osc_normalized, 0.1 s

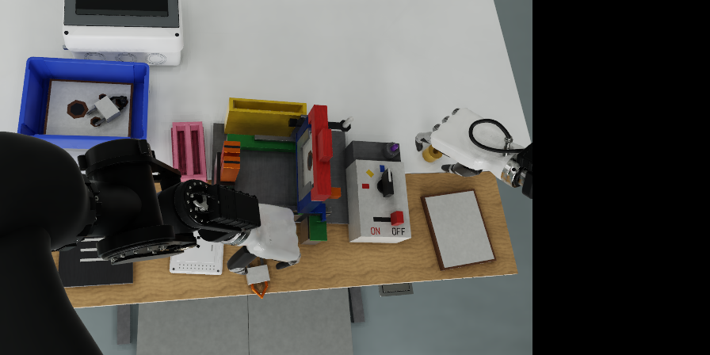R 401 -220 89, -28 25 -93, 62 78 2, 46, tips -114 108 152, -126 175 164, -106 114 121, -122 112 104, -143 110 95. L 225 82 48, -54 3 -84, 12 -99 -11, 49, tips 47 104 187, 50 186 197, 52 125 145, 71 129 131, 93 133 126. Camera 153 203 774, 29 -17 -94, -4 -98 17

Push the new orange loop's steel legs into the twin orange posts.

[0.045, -0.048, -0.038, -0.009, 0.000, -0.037, -0.14, 0.000, 0.000, 0.000, 0.000, 0.000, 0.000, 0.000, 0.000, 0.000, 0.000, 0.000, 0.000, 0.000, 0.000, 0.000, 0.000, 0.000, 0.000, 0.000, 0.000, 0.000, -0.12, 0.000, 0.000, 0.000, 0.000, 0.000, 0.000, 0.000, 0.000, 0.000, 0.000, 0.000, 0.000, 0.000, 0.000, 0.000]
